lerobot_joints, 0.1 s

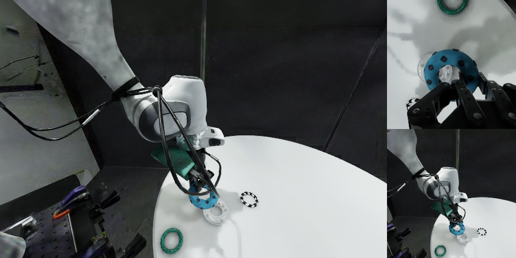R joints -24 19 4 -135 -13 156 -10, 485 -179 78, 1 -7 -100, -4 100 -7, 29. Camera 254 -417 473, 60 64 -48, 72 -69 -1
{"j1.pos": -24.4, "j2.pos": 19.0, "j3.pos": 4.2, "j4.pos": -135.1, "j5.pos": -12.6, "j6.pos": 155.6, "j7.pos": -10.3, "grip.pos": 33}

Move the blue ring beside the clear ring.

{"j1.pos": -35.3, "j2.pos": 22.7, "j3.pos": 10.1, "j4.pos": -126.6, "j5.pos": -0.7, "j6.pos": 146.6, "j7.pos": -31.1, "grip.pos": 14}
